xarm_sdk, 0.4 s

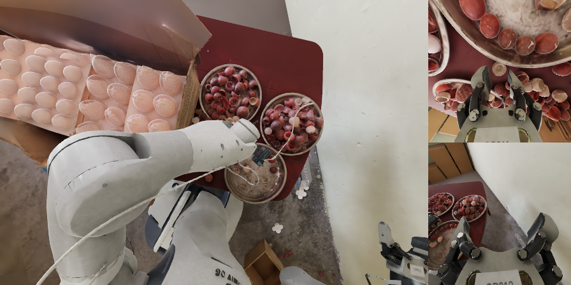R 456 -350 297, 92 25 -29, 25 -97 -2, 126. L 430 101 29, 5 -17 -98, -98 16 -7, 36. Camera 389 200 704, -3 -2 -100, 53 -85 0
right.set_servo_cartesian([455.5, -350.1, 297.4, -176.6, -73.0, 11.4])
right.set_gripper_position(850)
left.set_servo_cartesian([429.6, 100.7, 28.9, -175.7, -9.0, -100.2])
left.set_gripper_position(241)

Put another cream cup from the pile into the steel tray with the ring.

left.set_servo_cartesian([430.1, 100.0, 20.5, -175.3, -8.8, -100.1])
left.set_gripper_position(199)
